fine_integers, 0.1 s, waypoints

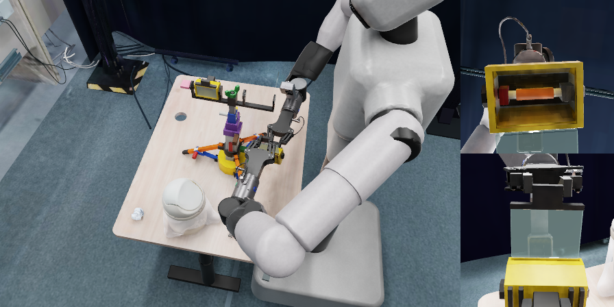R 212 -43 197, 20 98 -6, 96 -21 -17, 22. L 240 18 285, -17 -98 6, 97 -18 -15, 25. Camera 214 696 1121, 11 -59 -80, -98 -19 0
21153,-4307,19718,-14673,-10016,-12038,2191,24006,1826,28489,12247,11996,-14784,2544

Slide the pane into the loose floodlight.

21174,-4358,19720,-14687,-9998,-12009,1003,24034,1870,28266,12232,12009,-14783,1428
